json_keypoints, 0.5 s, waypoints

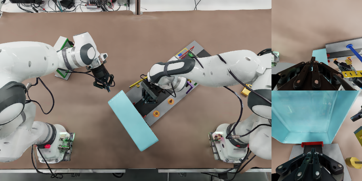R 190 -20 79, -42 50 -76, 78 63 -2, 0. L 255 191 135, -50 -26 -82, 43 -90 2, 0. Camera -80 21 1045, 34 1 -94, 0 -100 -1
{"right": {"points": [240.1, -80.0, 169.8, 181.8, -26.3, 79.2, 197.6, -13.5, 78.8]}, "left": {"points": [315.2, 222.6, 234.3, 259.2, 182.2, 135.6, 250.6, 200.3, 135.1]}}

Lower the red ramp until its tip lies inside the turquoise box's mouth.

{"right": {"points": [238.9, -83.9, 165.5, 181.7, -31.0, 73.7, 197.1, -18.2, 73.7]}, "left": {"points": [315.0, 222.5, 234.2, 259.0, 182.1, 135.4, 250.4, 200.4, 135.0]}}
